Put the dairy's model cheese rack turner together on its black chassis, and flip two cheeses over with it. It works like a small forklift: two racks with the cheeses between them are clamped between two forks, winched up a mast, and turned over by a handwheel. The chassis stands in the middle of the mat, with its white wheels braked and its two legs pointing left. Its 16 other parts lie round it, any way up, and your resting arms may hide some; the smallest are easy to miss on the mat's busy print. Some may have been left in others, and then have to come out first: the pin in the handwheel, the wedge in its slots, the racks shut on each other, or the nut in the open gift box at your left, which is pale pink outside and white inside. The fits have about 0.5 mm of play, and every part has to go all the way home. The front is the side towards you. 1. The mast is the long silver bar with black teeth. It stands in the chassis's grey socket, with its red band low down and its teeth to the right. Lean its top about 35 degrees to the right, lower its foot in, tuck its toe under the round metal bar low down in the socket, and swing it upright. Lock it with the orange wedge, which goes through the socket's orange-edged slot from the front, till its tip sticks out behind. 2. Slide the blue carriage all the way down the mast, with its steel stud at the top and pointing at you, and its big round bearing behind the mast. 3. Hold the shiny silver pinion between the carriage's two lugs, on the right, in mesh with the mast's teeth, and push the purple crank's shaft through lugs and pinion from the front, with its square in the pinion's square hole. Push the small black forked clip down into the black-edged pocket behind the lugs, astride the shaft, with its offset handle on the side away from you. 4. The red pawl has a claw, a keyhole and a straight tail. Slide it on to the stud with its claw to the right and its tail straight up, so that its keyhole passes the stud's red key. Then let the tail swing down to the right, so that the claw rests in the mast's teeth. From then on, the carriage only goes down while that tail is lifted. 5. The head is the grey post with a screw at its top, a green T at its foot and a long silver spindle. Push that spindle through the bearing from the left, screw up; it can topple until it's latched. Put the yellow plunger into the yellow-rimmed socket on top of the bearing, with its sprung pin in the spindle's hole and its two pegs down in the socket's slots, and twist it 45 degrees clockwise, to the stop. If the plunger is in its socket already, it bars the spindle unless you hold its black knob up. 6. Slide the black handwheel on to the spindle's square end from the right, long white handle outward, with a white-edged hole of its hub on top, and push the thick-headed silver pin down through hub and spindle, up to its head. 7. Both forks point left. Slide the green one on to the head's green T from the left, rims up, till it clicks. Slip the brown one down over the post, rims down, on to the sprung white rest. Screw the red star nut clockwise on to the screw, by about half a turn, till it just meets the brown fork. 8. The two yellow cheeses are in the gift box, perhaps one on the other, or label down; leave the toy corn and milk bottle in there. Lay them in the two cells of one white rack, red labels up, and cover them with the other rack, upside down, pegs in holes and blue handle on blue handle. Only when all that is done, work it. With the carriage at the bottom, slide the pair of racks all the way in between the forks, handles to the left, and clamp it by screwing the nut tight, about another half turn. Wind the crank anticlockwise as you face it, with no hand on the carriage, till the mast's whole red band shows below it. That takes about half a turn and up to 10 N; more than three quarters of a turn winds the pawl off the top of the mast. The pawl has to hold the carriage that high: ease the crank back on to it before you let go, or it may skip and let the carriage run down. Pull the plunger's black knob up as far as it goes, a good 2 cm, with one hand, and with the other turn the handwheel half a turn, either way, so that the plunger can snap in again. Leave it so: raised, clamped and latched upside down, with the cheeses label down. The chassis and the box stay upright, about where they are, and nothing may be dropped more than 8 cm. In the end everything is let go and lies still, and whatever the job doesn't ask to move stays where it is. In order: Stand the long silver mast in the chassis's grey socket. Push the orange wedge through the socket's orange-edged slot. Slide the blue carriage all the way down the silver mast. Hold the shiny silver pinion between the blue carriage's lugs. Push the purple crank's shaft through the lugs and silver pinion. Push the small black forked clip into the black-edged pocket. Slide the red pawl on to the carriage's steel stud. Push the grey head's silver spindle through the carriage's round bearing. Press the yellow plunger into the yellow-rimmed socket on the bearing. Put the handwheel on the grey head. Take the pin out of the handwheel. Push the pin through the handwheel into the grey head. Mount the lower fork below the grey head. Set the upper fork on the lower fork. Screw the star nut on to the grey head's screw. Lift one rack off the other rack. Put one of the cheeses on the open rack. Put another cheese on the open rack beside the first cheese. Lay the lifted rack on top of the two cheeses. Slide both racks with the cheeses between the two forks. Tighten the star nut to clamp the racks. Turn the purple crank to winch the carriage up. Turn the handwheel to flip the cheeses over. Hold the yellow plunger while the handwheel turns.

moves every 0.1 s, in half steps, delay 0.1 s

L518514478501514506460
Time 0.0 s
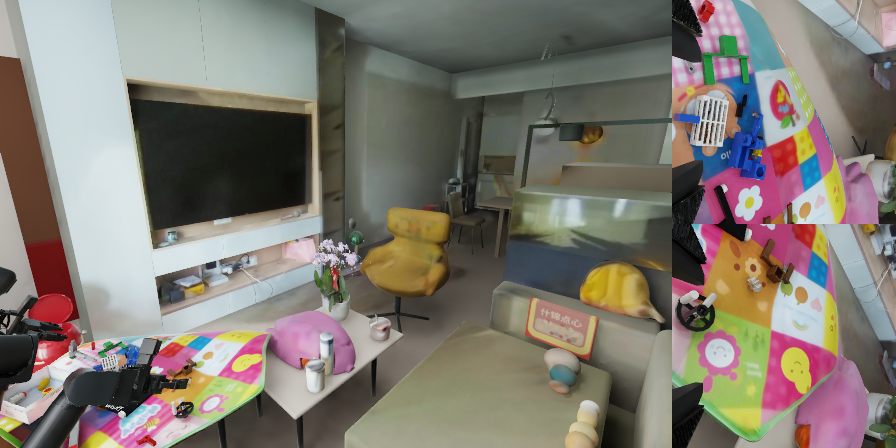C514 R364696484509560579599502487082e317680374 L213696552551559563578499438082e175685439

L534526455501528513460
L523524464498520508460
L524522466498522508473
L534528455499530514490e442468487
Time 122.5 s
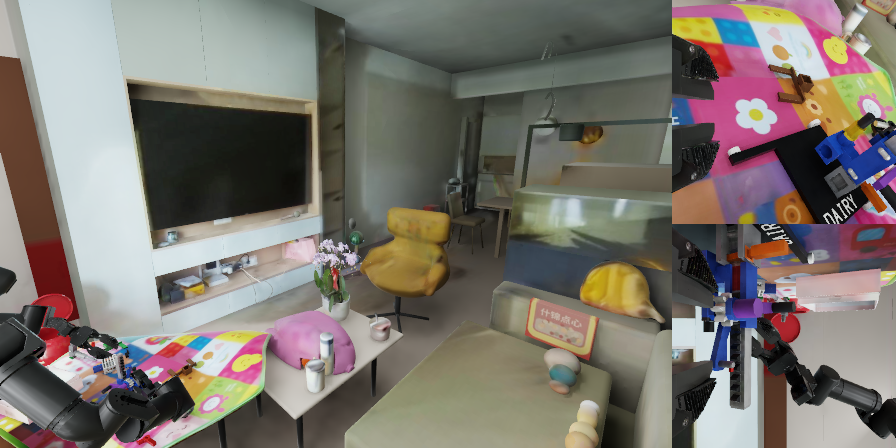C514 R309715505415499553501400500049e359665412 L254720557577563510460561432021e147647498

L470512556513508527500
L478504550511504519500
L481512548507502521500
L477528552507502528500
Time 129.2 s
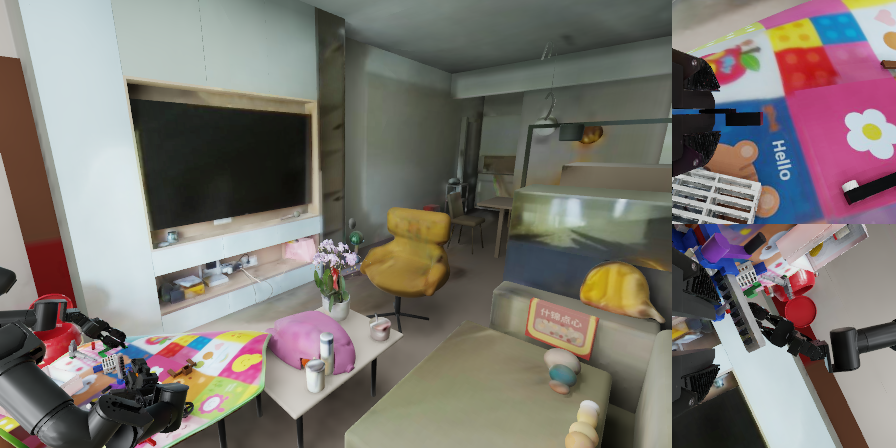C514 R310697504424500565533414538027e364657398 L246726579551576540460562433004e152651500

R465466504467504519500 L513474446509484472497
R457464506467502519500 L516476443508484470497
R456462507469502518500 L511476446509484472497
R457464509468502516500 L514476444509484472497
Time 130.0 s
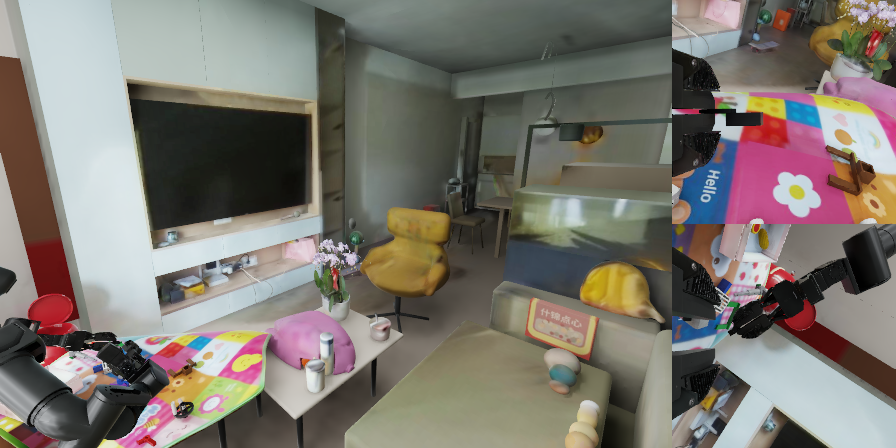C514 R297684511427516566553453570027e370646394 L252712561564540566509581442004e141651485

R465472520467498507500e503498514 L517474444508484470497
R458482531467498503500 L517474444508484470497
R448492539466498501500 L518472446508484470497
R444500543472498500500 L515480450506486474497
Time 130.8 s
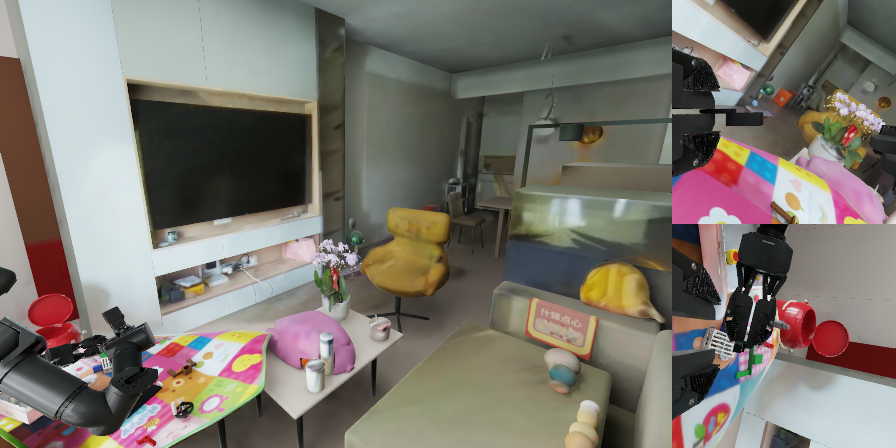C514 R279685524426540554553487584027e366656414 L257702545558510581547577457004e143663472

R478514522487500498500 L505490484506494490497
R475508521490498499500e477524541 L505494481503494489497
R482510517490500499500e479520532 L505496484501496493497
R486506515493500499500 L504496486502498495497
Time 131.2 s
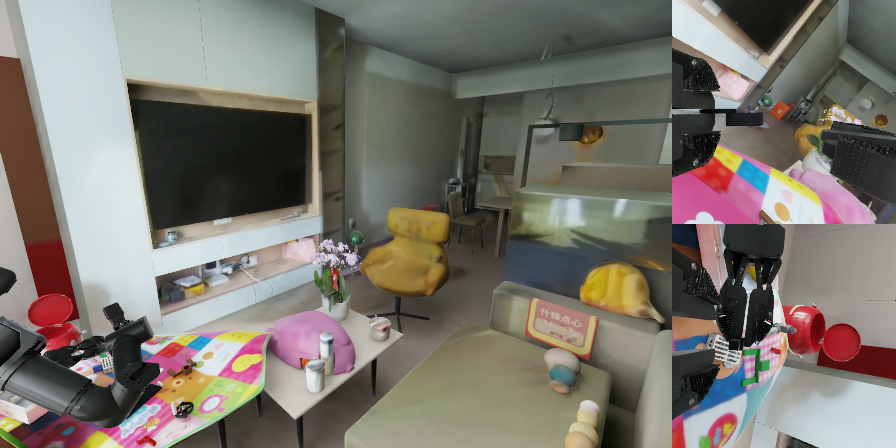C514 R275687528426545550553494585027e363659422 L258700543556504583553575461004e145665469

R491506512495500498500 L503494489502498495497
R492506509 L502498492502498495497e506510483
R492504507496500500500 L502498492e506510483
R492506507 L501500493501498497497
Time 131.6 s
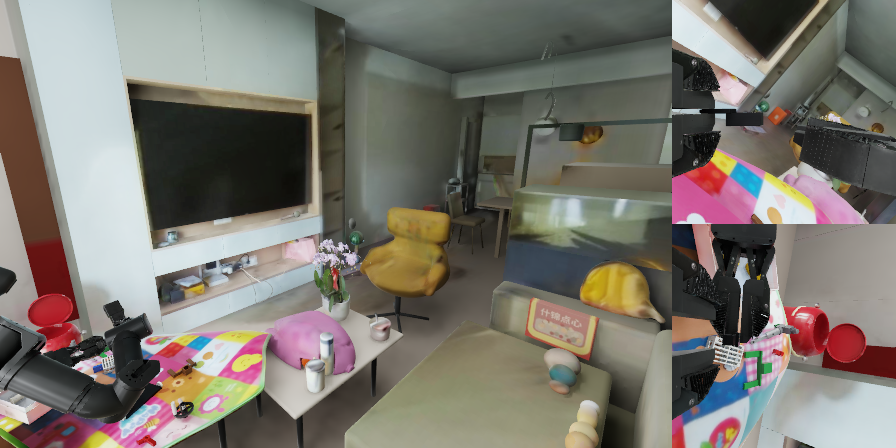C514 R273688530426547548553496585027e361660426 L258699541555501584556574462004e146667467

R492504507496500500500 L502496495
R494506506 L502496495501496497497
R496504505497500499500 L501496493
R498504501 L502500492
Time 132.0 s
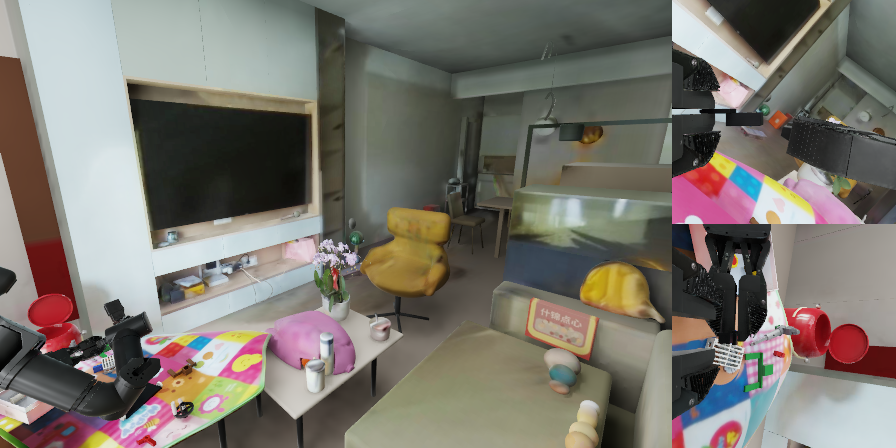C514 R271689531426548547553498585027e360660428 L258698541553500585558573464004e146668466

L502500496
hold
hold
hold
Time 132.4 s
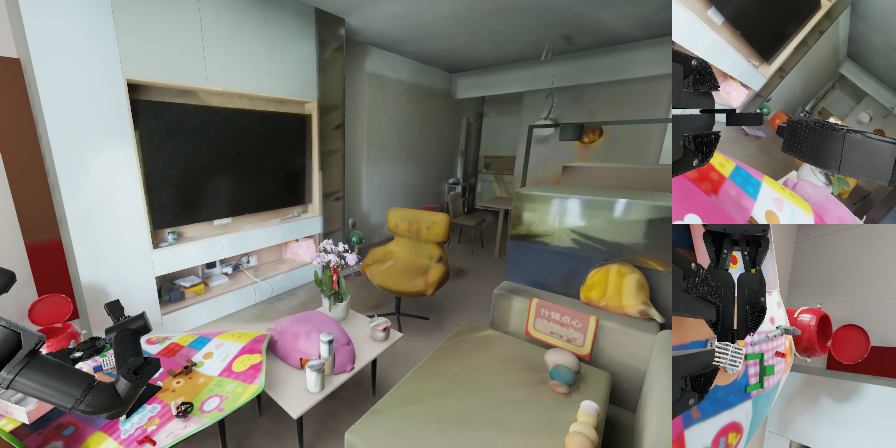C514 R271689531426548547553498585027e359661429 L259698540553500585558573464004e147668465

R489508509
R482514517499498503500
R486514512
R492512509
R486508508
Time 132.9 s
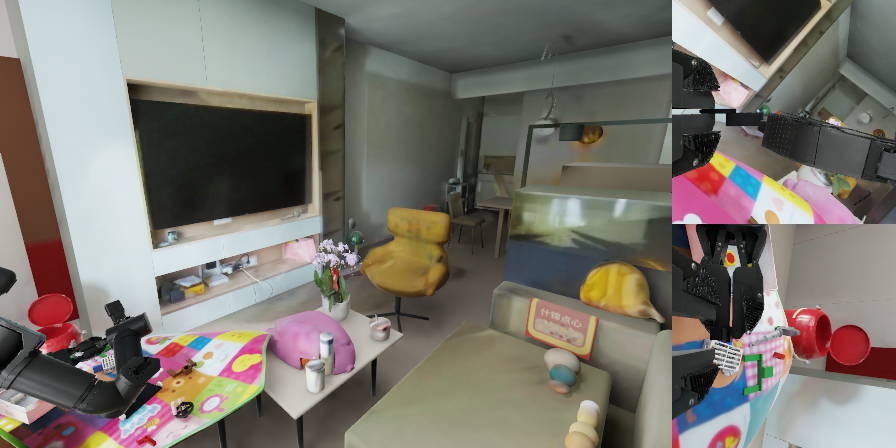C514 R268691534425548546552499585027e357662432 L259698540553500585558573464004e147668465

R486508508
R491508508
R492506507
R491506505
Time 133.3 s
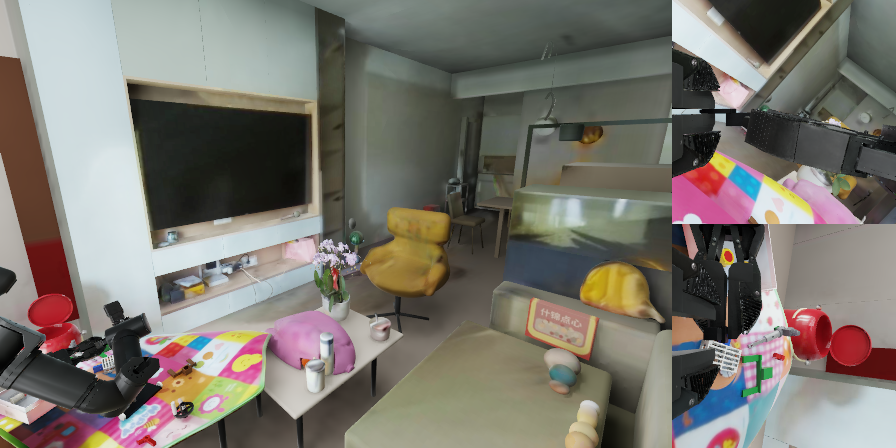C514 R266693536425548546552499585027e355663433 L259698540553500585558573464004e147668465

R491506505
R491506505
R496502505500500500474
R501500502500502500474
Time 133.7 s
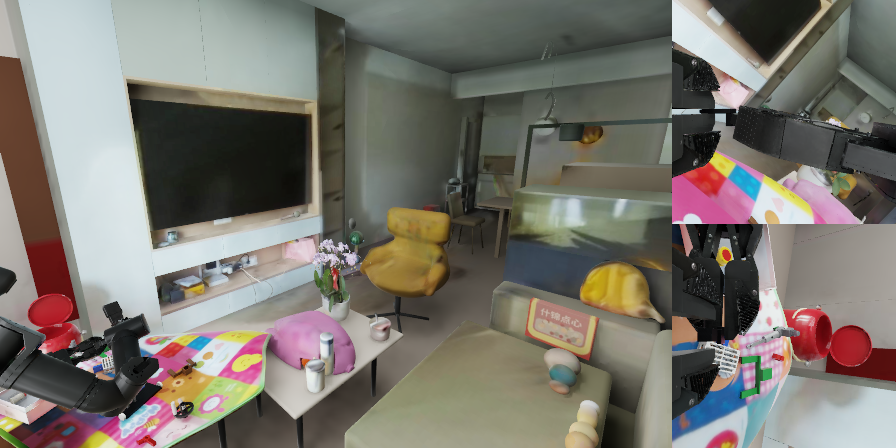C514 R264694536425548546552499585018e354664434 L259698540553500585558573464004e147668465

R500500500500500500482
R500500500500500500489
R500500500500500500489
R500500500500500500489
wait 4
L500500500499500498515
L500500500499500498515
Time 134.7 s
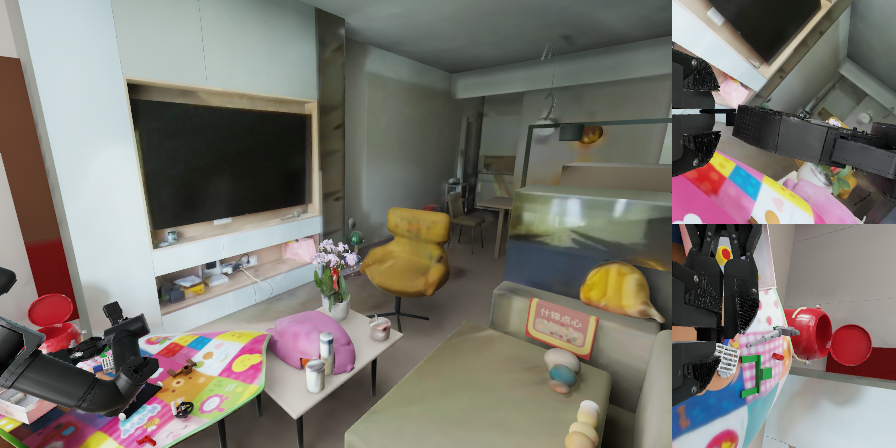C514 R264694536425548546552499585012e354664434 L259698540553500585558573464005e147668465

L498500501500500500512
L498502501500500500505
hold
hold
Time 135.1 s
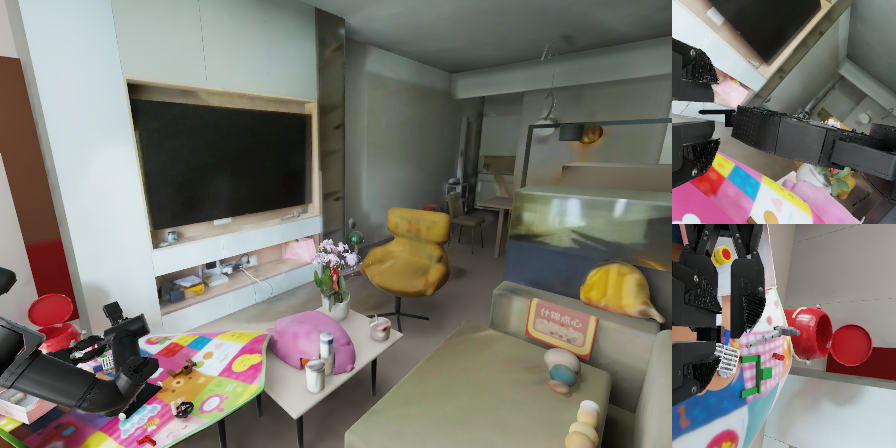C514 R264694536425548546552499585012e354664435 L259698540553499585559572464017e146668465

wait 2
L486500480
L478500464
L485502469
L484472468
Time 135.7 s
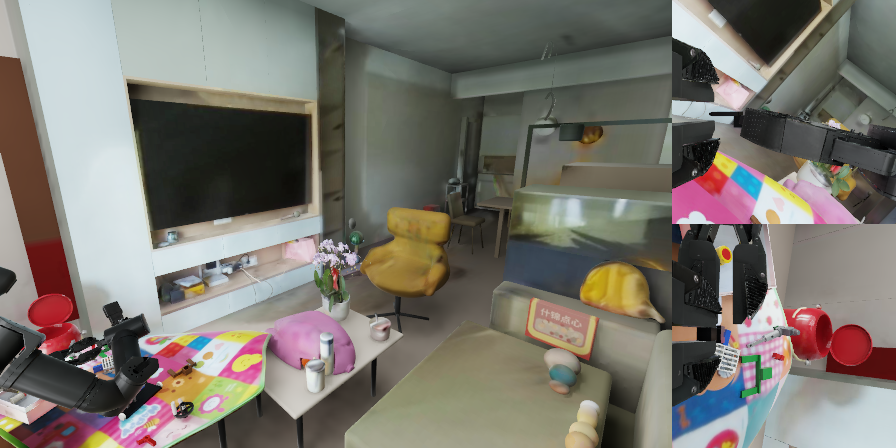C514 R264694537425548546552499585012e354664435 L255698536553500585559572464017e143665464

L476442458
L486458471
L496490489
hold
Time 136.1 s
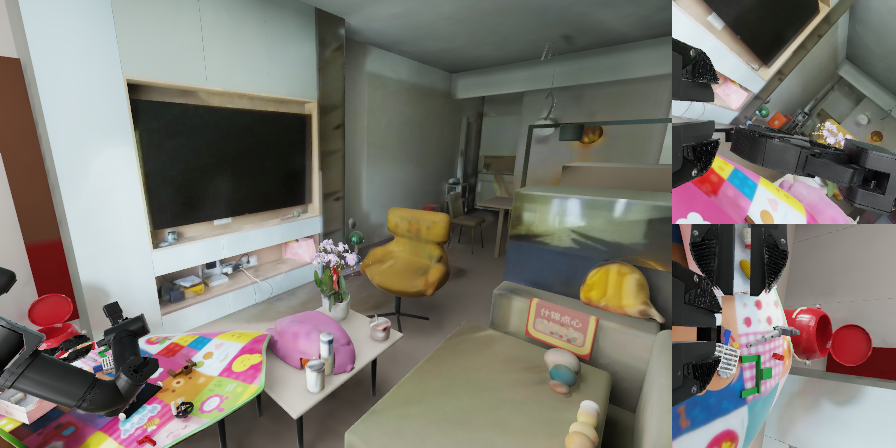C514 R264694537425548546552499585012e354664434 L252691531553500585559572463017e140660463

hold
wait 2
R513486495509486500490
R525472488518472499490
R541472491521470497490
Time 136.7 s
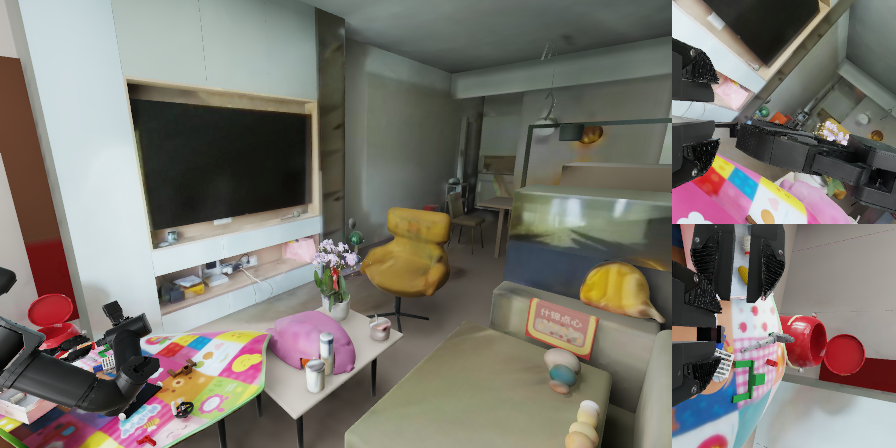C514 R266690535420544541543493590012e356662434 L252691531553499585559572463017e139660463

R538472490521470497490
R539478492520470495490
R537482493519470494490
R537490493517470490490
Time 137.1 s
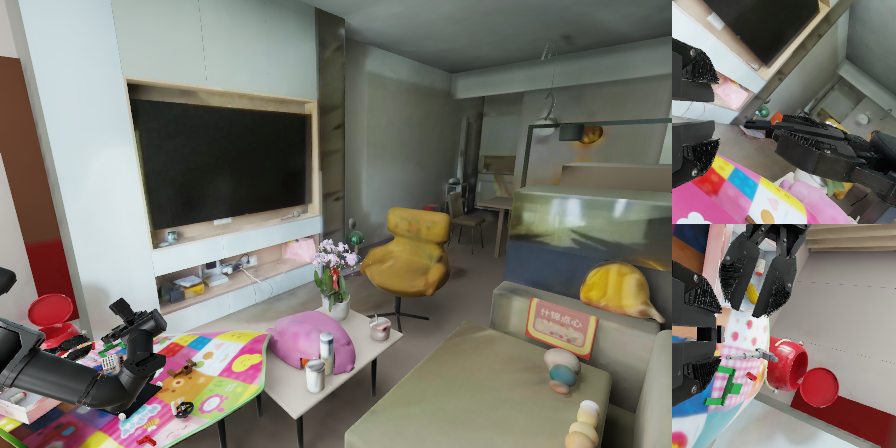C514 R272684532413541527519478596012e359658434 L252691531553499585559572464017e139660463

R535496494516470488490
R531498494515470487490
R529500495515470487490
R529500495517470486490e486494533 L520516507500512509500
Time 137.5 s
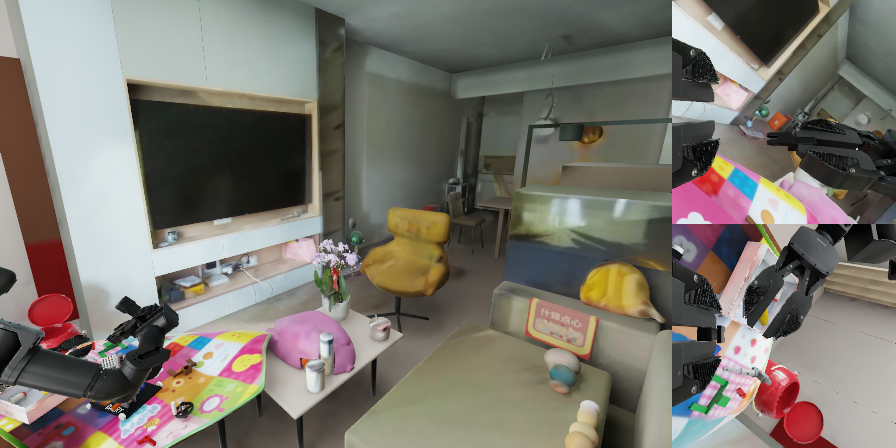C514 R278683529412547512494465594012e359655439 L252691531553499585559572464017e140660465

R531504494516470484490 L540534514500524516500
R530504497513470483490 L546540520500530521500
R530506499511472480490 L546540520500530521500
R526512497510472478490 L546538520502528520500
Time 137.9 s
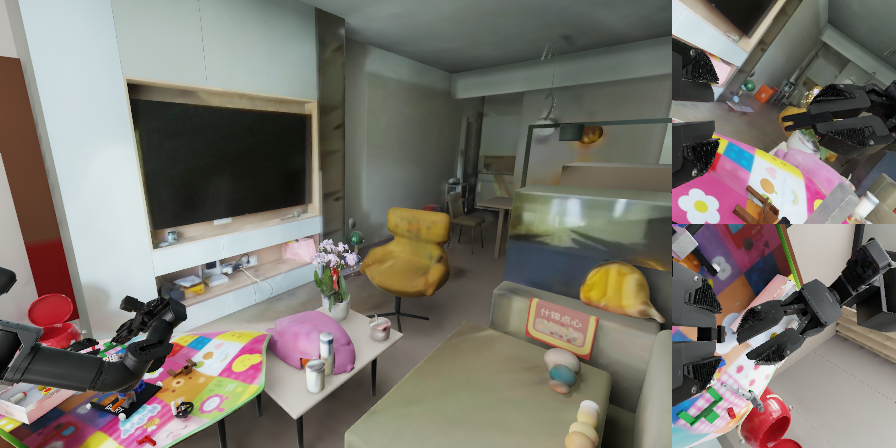C514 R284685527418557497468458585012e356653447 L261699533569509572540579453017e141659471

R527512494510472478490 L546540520501528518500
R527514494510472478490 L546540520501528518500
R527514494510472478490 L547538522502528520500
R525516495510472476490 L549538521502528520500
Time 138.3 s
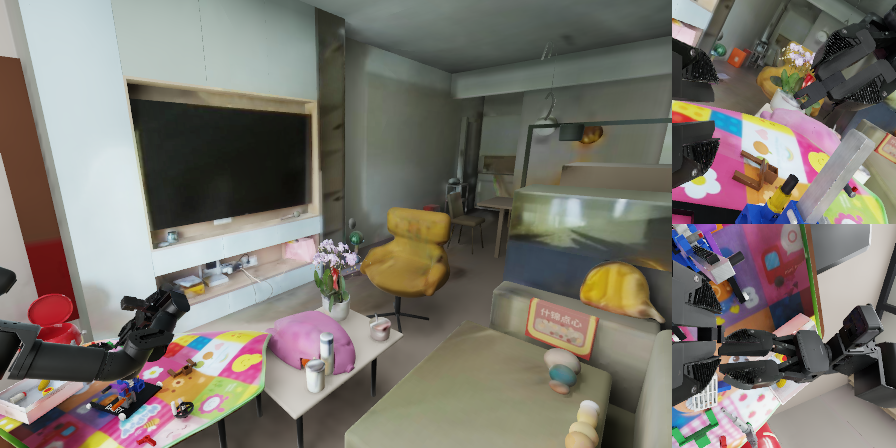C514 R289688525431571486444459572012e352648454 L271709536580520556517583446017e144660478

R527518494509472474490 L547536522501528518500
R525522495509472474490e492456534 L547538522501530518500
R525526495508474473490e494452533 L548536523501530518500
R529532495507474468490 L548536523501528518500
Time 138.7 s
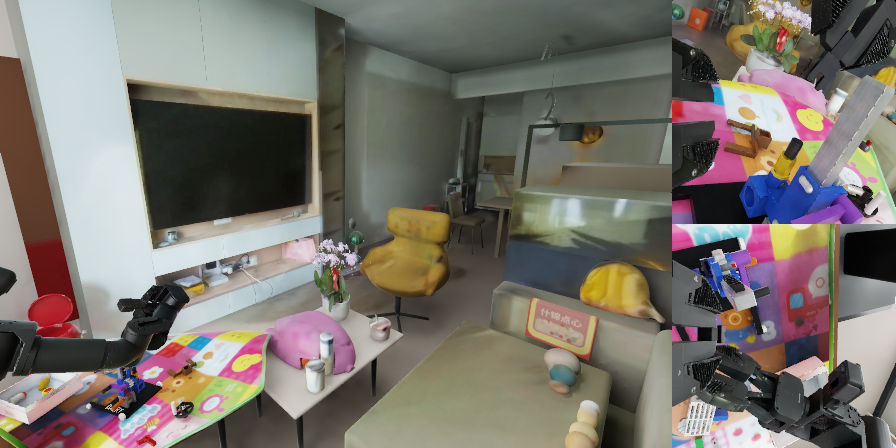C514 R294692524449583478424468556012e349643461 L280718539587532537493583445017e151663486

R526534492506474469490 L550536522502528520500
R523532492504476470490 L550538520502528520500
R524530493505476472490e490464522 L549534521501528518500
R514518497505486484490e498460517 L529518515499516510500
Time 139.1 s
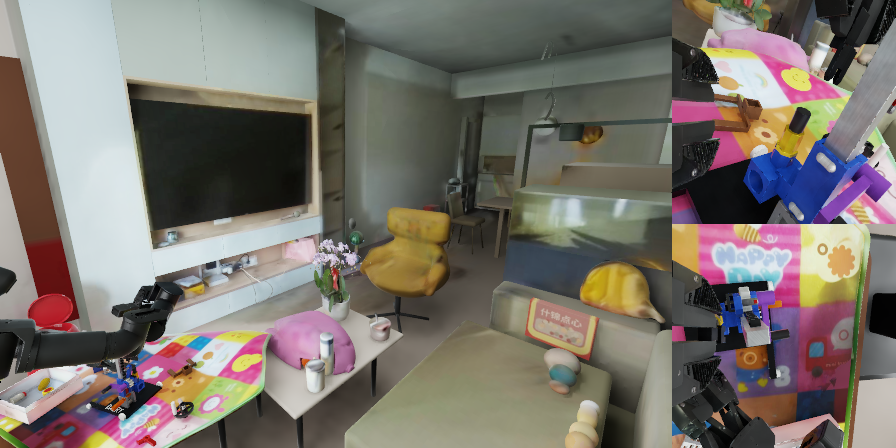C514 R298699522472592474409483539012e346638465 L290726542587545518470580449017e161666494

R519516496502490483490 L526514517500512509500
R518520492502488483490 L528526509500518512500
R511520491503486485490 L531522510501518511500
R509512495503490489490e499468510 L519514510501510506500e536508514
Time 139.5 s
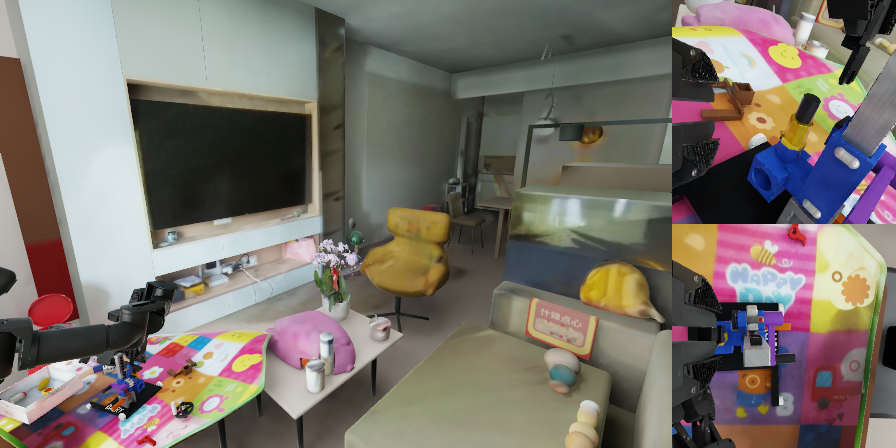C514 R301703521485596475405493531012e345634468 L294731545585551509459578453017e169667499

R502510492501494493490e504464507 L512504505e517508502
R508512491501496493490 L504500502
R502516487500496496490
R503512489
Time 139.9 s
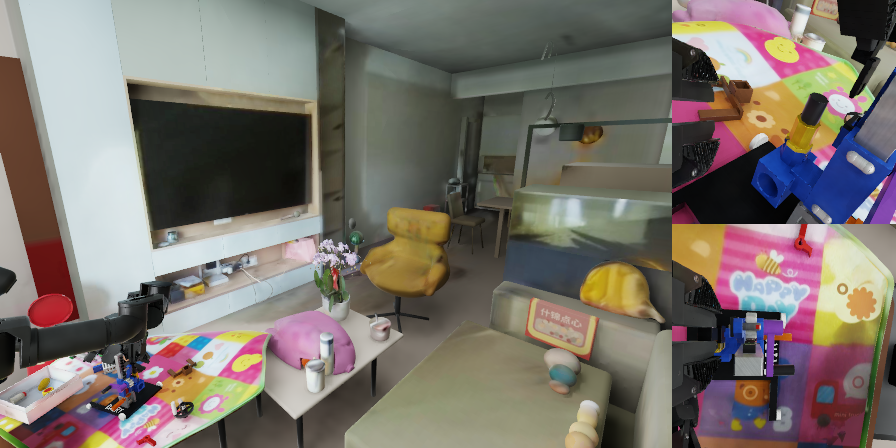C514 R301705519489596475404497527012e346630469 L296731545585551508458578454017e172668500

R502510492501498497490e505480502
R503510494e505476502
R508506493
R504508491500498496490
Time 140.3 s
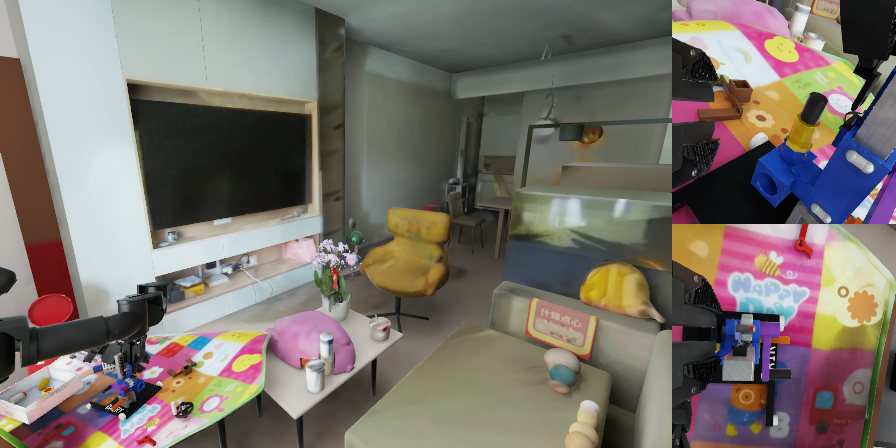C514 R301707518491596475403497526012e346628469 L296731545585552508457578454017e172668500

R503506494
hold
hold
hold
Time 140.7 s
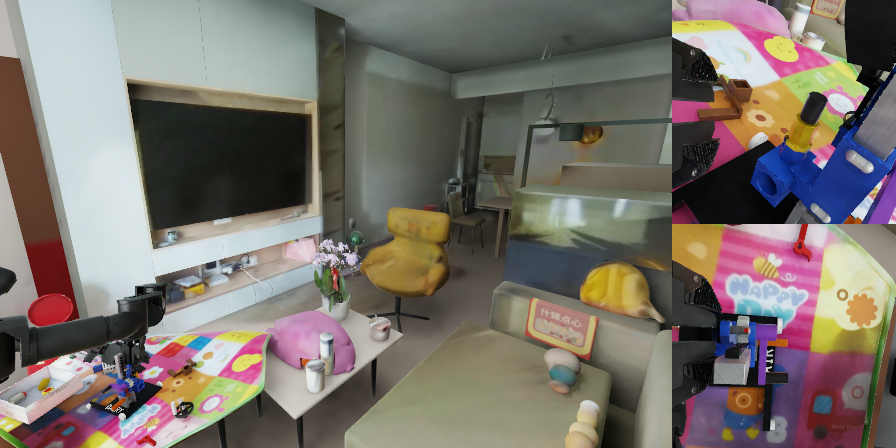C514 R301708517493597475403499525012e347628468 L296731545585552508457578453017e172668500

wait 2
R505502497
R507502496
R503508498
R499512498
R499512498
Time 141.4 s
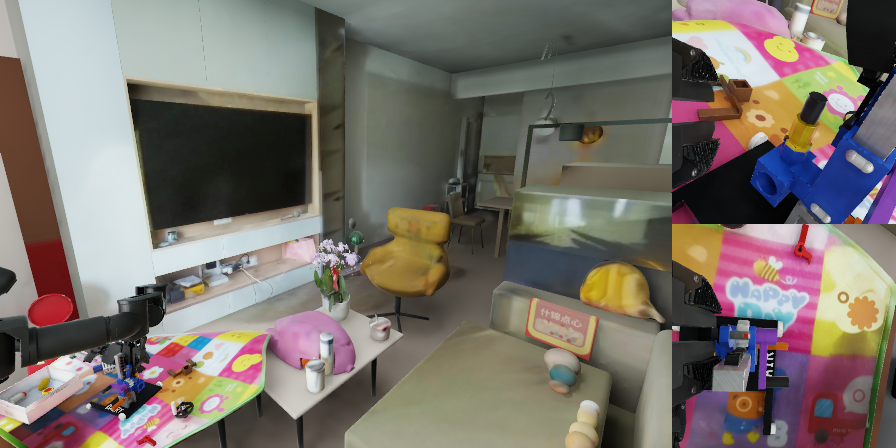C514 R302709517493597475403499525012e347628468 L296731545585552508457578453017e172668500

R497512499e499494503
R497512499e498494504
R500510500
R500506500
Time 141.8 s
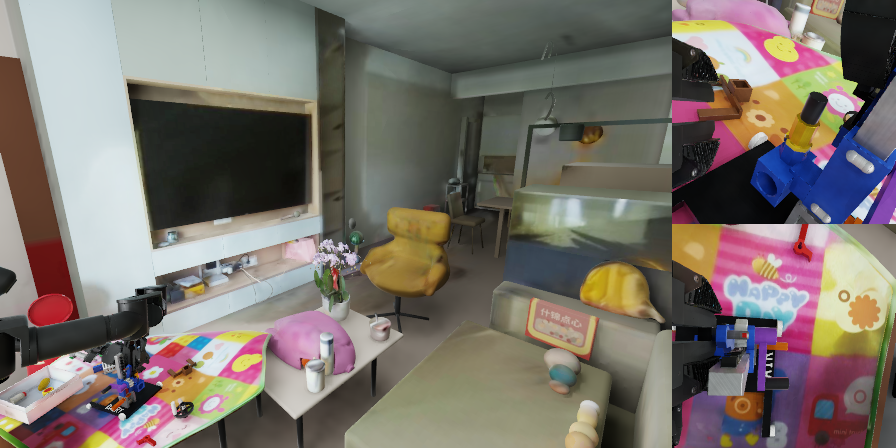C514 R302711517493597475403499525012e347628469 L296731545585552508457578453017e172668500

hold
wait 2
R500508500
R500514500
R500514500
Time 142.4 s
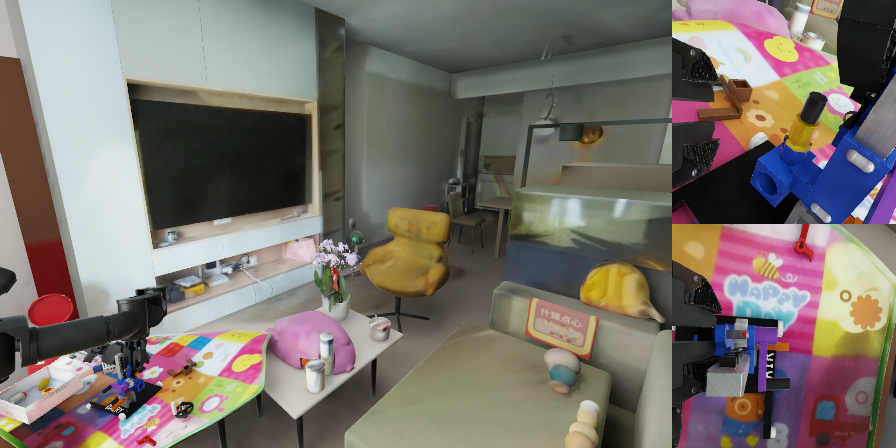C514 R302713517493597475403499525012e346629469 L296731545585552508457578453017e172668500

R500512500
R500512500
R500512500
R500510500501502502490
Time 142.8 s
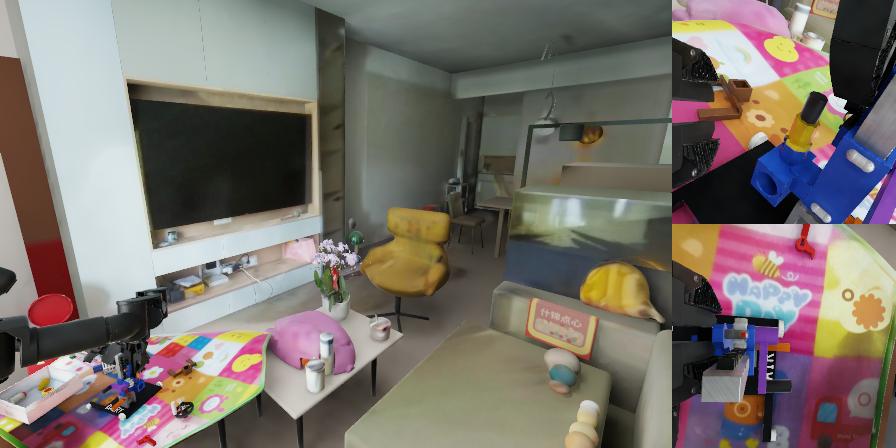C514 R302715517493597475403499525012e346630469 L296731545585552508457578453017e172668500

R500506500
hold
hold
hold
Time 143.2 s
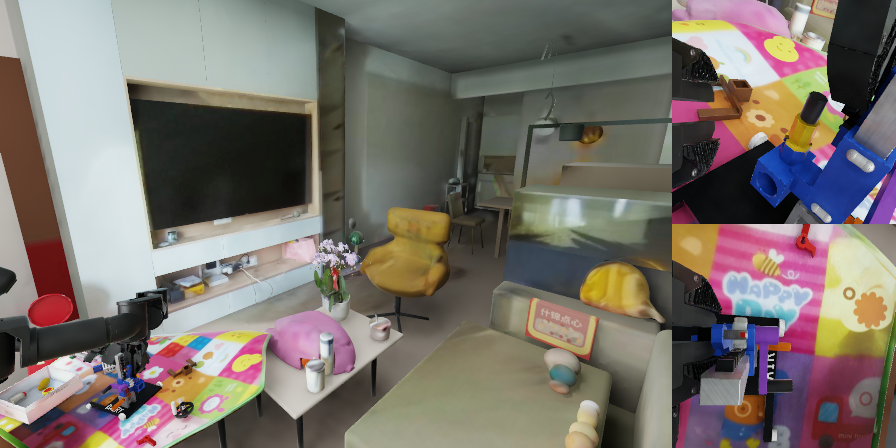C514 R302715517492597476403498525012e346630469 L296731545585552508457578453017e172668500

R500502500500500500514
R500502500500500500513
R499502498500500500511
R498500501500500500505
hold
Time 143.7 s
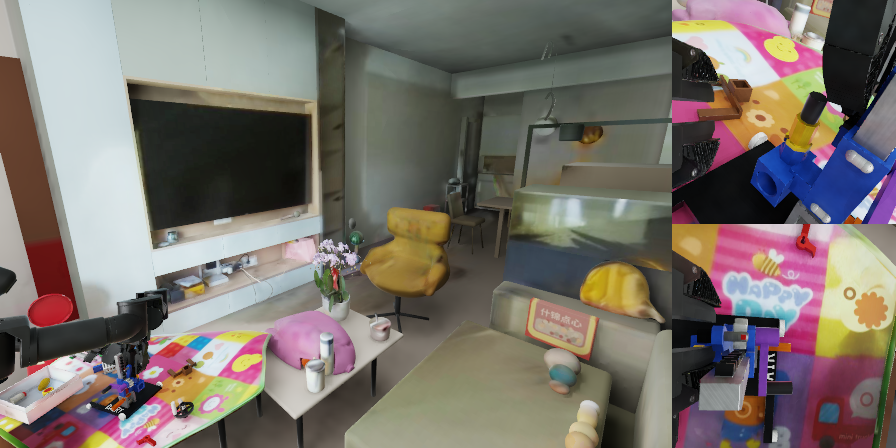C514 R302716517492597476403498526023e346630469 L296731545585552508457578453017e172668500

hold
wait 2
R500478504
R504456511
R507444517
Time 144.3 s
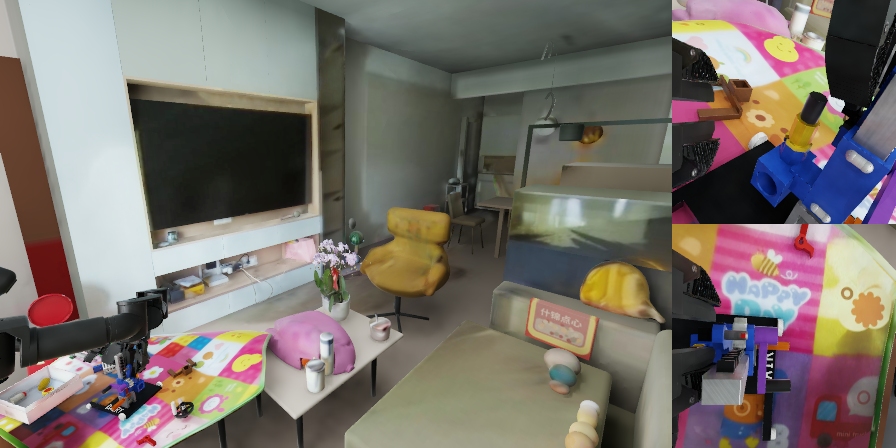C514 R302712517492596475403498525024e346629469 L296731545585552508457578453017e172668500

R508444518
R506468510
R504490507
hold
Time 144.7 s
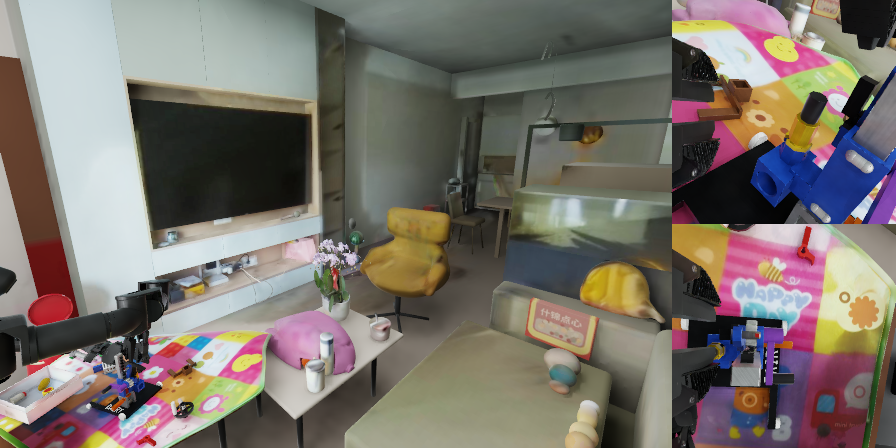C514 R303705519492597476403498525024e347625469 L296731545585552508457578453017e172668500

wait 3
R526486490
R551472480
R565464477502502499500
R535478485
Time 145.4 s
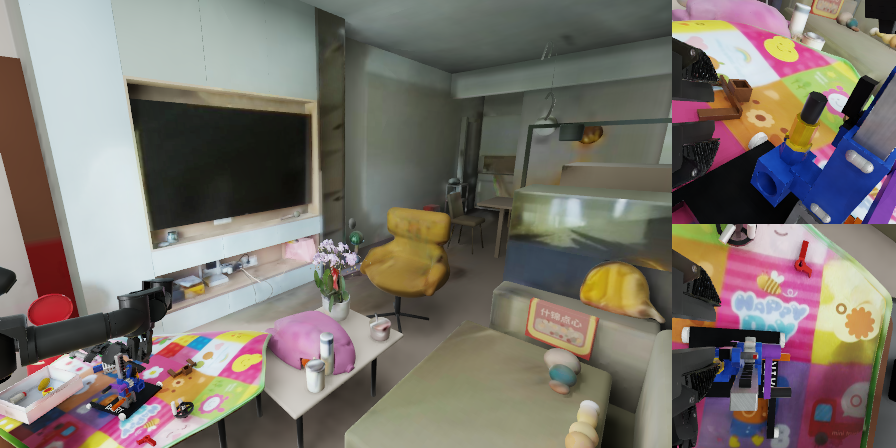C514 R311701516492597476403498526024e352623465 L296731545585552508457578453017e172668500

R531492473504506495500
R542500456506510494500e557476442
R546500455507508496500e554476442
R529514454510508494500
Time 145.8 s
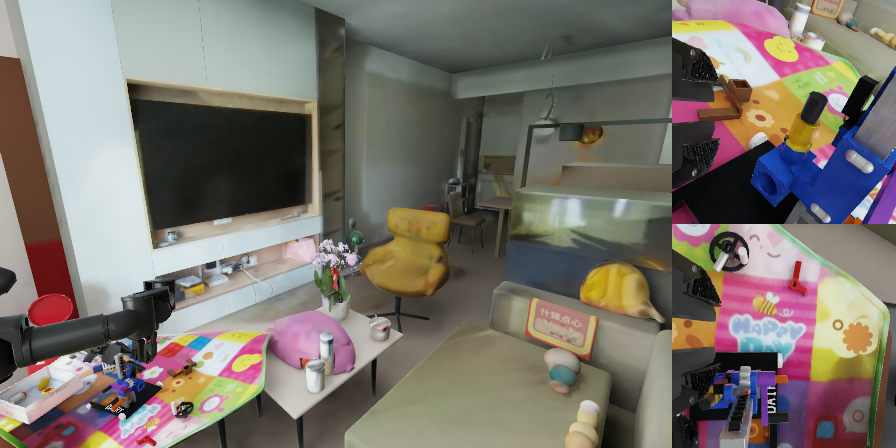C514 R320700510494598480405500531024e362620455 L296731545585552508457578453017e172668500

R521532447511514491500
R517538437511514491500
R506524458507506496500
R503530461508508498500
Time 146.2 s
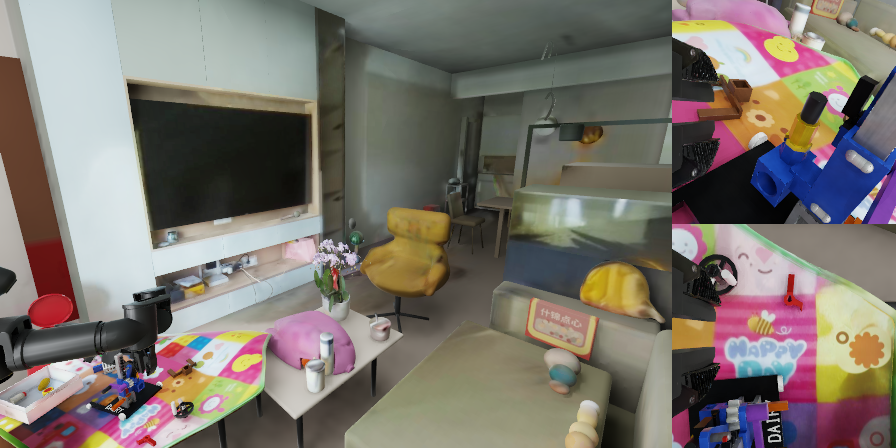C514 R324706500499599488408503540024e370620442 L296731545585552508457578453017e172668500

R509544458512514493500
R510554441509516492500
R498534460505508497500
R499536462505508497500
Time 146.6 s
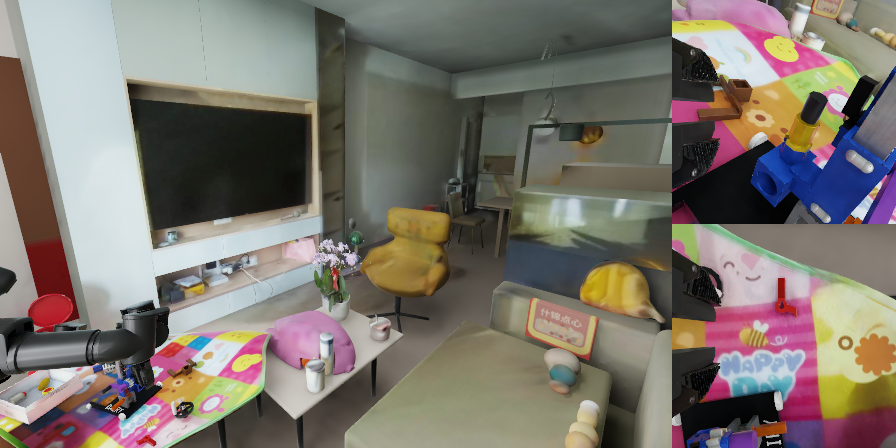C514 R327714493503600496413505548024e374623432 L296731545585552508457578453017e172668500

R504548463512512493500e511532450
R503560445510514494500e509538442
R493540460505510497500
R494540465505510497500
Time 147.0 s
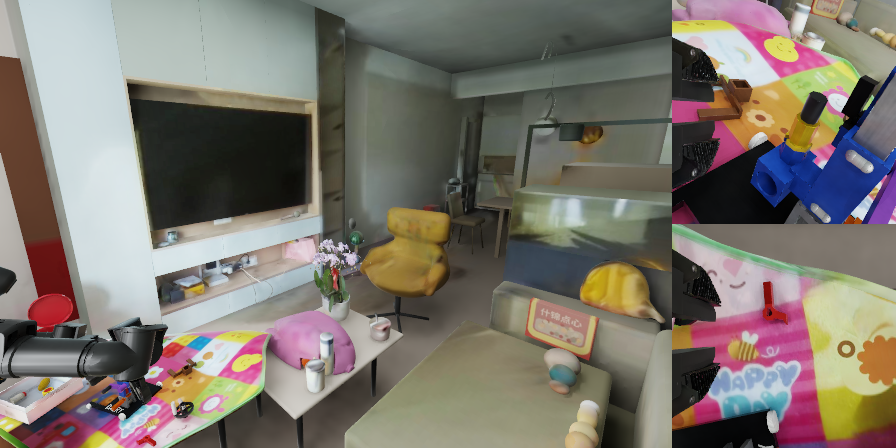C514 R328724486508600503418505556024e375628424 L296731545585552508457578453017e172668500

R500552463510512494500
R498560448509514495500
R493544460505510497500
R494536469505508497500
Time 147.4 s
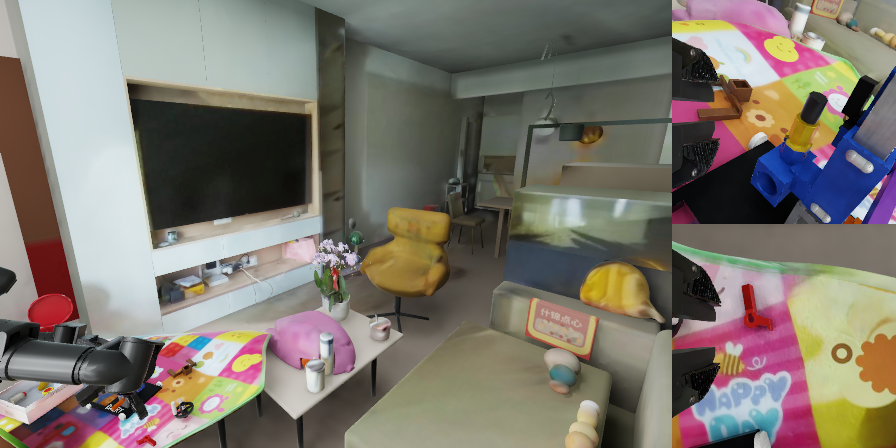C514 R329734480514599510423504563024e375633419 L296731545585552508457578453017e172668500

R498532476507508496500
R495532471503508498500
R496526477502506499500
R496522481502504499500
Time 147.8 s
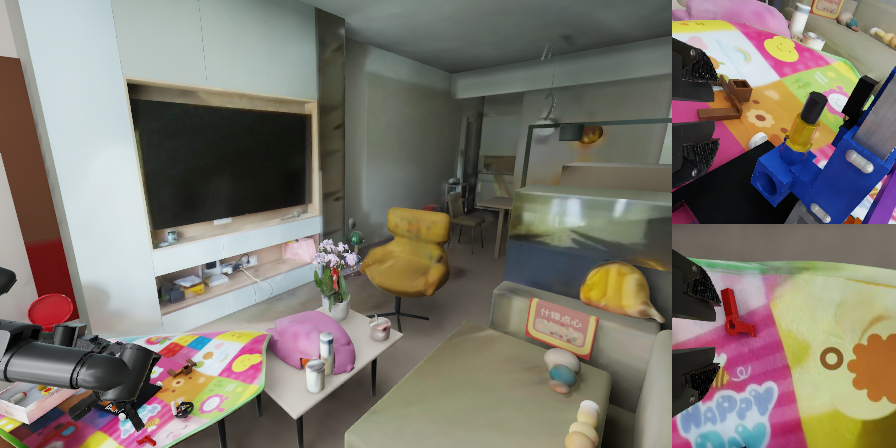C514 R329739476517598513427504568024e375636417 L296731545585552508457578453017e172668500

R495518487502504499500
R494514490
R497512490502502499500
R501510493e497514490
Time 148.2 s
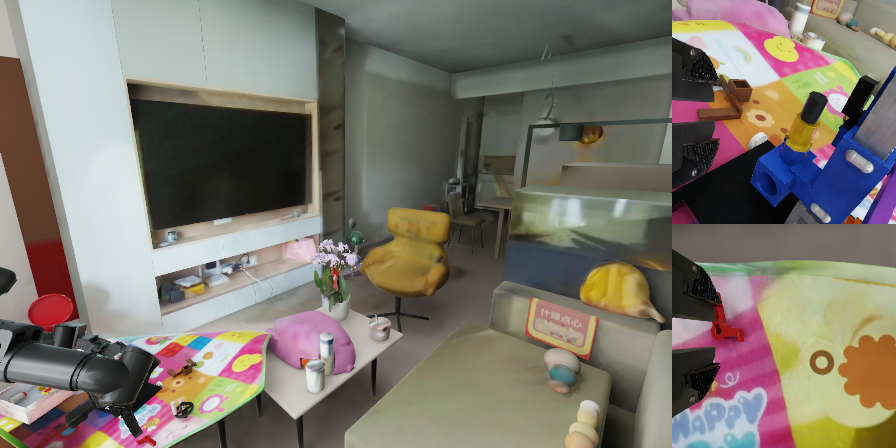C514 R329742475519597515428503569024e374639416 L296731545585552508457578453017e172668500

R497512490502502499500
R501510493
R501508493
R500504496
